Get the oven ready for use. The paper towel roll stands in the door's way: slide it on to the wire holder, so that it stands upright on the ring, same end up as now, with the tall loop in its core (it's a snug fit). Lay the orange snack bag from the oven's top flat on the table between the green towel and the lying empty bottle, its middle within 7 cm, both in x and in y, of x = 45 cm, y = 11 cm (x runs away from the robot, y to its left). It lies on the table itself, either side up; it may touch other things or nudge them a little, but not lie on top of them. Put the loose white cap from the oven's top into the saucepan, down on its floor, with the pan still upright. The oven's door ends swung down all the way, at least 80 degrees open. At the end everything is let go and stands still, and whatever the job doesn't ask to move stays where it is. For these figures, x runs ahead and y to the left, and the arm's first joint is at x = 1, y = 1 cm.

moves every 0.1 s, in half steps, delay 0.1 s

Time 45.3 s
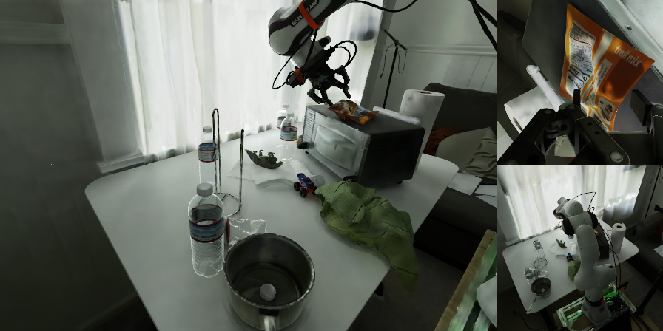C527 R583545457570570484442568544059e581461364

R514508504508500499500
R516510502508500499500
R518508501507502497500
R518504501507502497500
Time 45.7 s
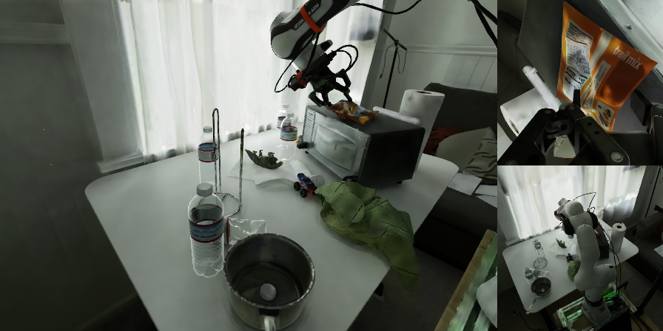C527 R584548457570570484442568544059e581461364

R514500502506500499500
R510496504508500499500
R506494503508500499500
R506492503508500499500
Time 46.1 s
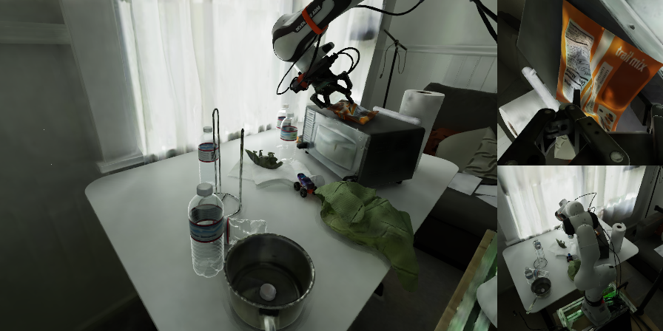C527 R585549457570570484442568544059e581461364

R504492503507500497500
R504492503507500497500
R504492503507500497500
R504492503507500497500
R504492503507500497500
R504492503507500497500
R506492503507500497500
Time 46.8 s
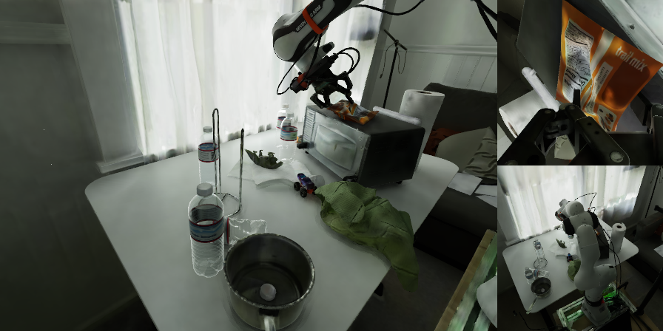C527 R585549457570570484442568545059e582461364

R504492503
R504494501
R502496500
hold
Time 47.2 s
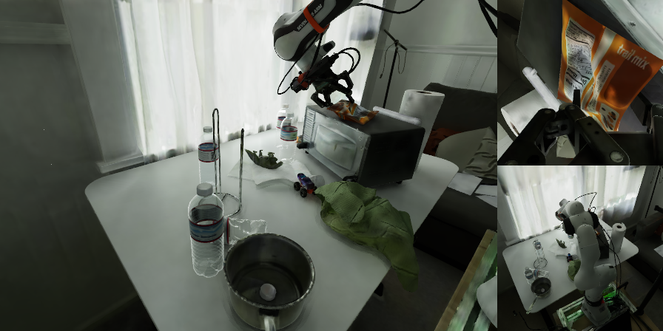C527 R586548457570570485443567547059e582460364

hold
hold
hold
hold
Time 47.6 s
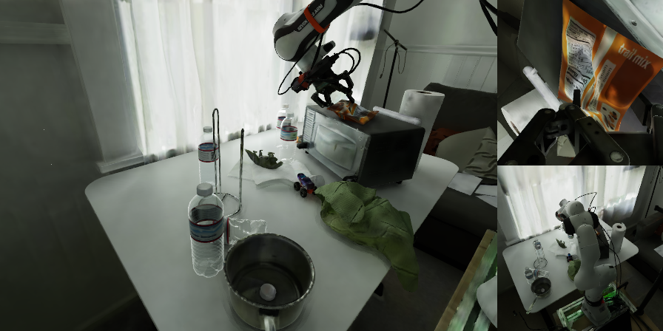C527 R586548458570570486443567547059e582460364

hold
R498500500500500500460
R500500500500500500460
R500500500500500500460
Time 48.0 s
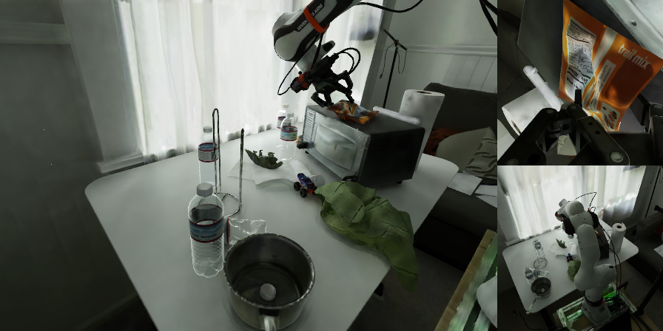C527 R586548458571569486443567547046e582460363

R502500500500500500460
R500502500500500502460
R500504500500500502461
R500504502500500502462
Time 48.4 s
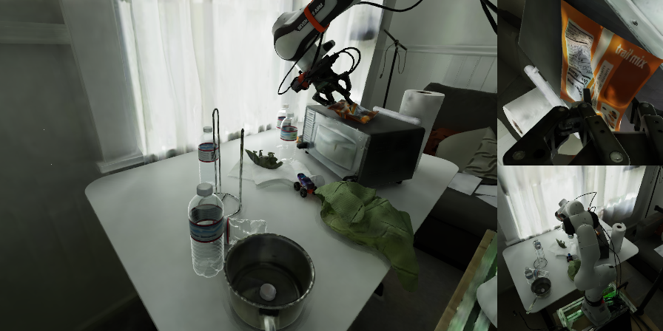C527 R586547457571569486443567547038e582459363

R500504502500500502462
R500504502
R500504502
R500504502
R500504502
R500504502
R500504502
R500504502
R500504502
R500504502
R500504502
R500504502
R500504500
R500504500
R500504500
R500504500
R500504500
R498504500
R494468485
R489432470
R476420446498508500490
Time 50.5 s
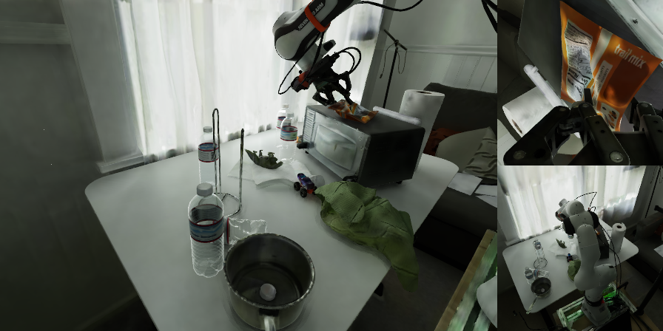C527 R586546458570570487442566547037e582458362

R464414421496514499490
R466430420496516497490
R459454413497524495490
R458474406497532495490
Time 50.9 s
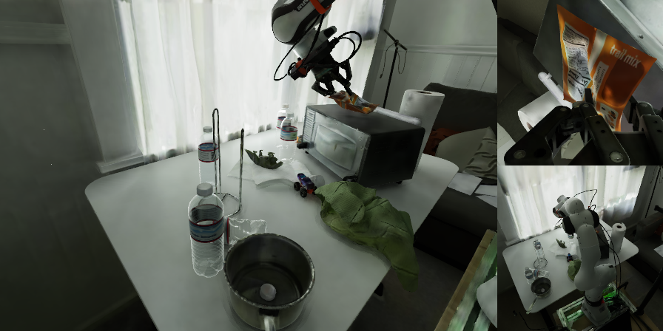C527 R581537450568572483444565550036e582454359

R455486402497536493490
R451488399497538493490
R449486399499540494490
R447484397499540494490
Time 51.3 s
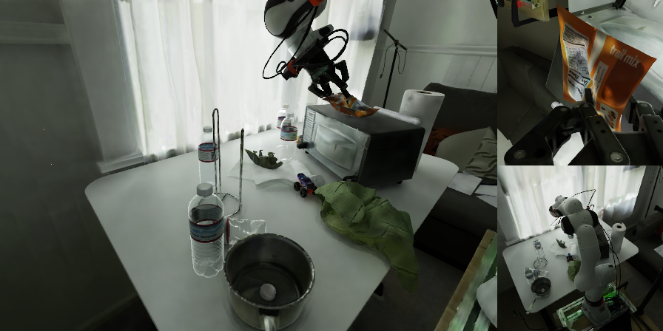C527 R574539438563572471453566559036e581453357

R464480421499528494490
R464480421497528493490
R461482415497532493490
R454484404497536493490
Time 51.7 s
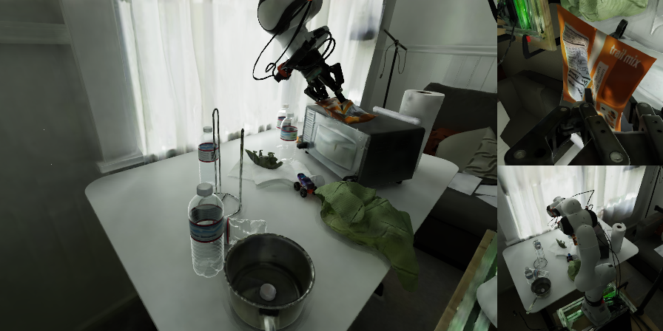C527 R567540428558572462462565566036e580453355

R449488399497540493490
R445492398497540493490
R450492405497538493490
R452500407497538493490
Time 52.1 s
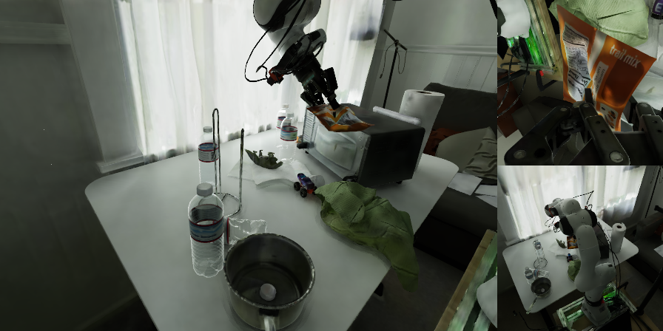C527 R559543416550572451476565572036e580452354

R449506409495538493490
R454508418497536495490
R451518424497532495490
R449526427499528496490
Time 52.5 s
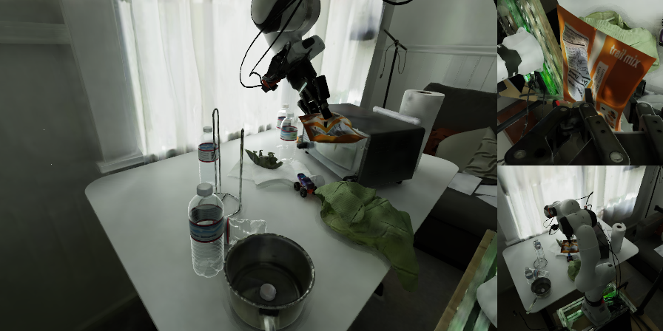C527 R552547406540571442490567574035e579451353

R446534429499528496490
R460520443499520496490
R459526449499518496490
R457534453499520496490
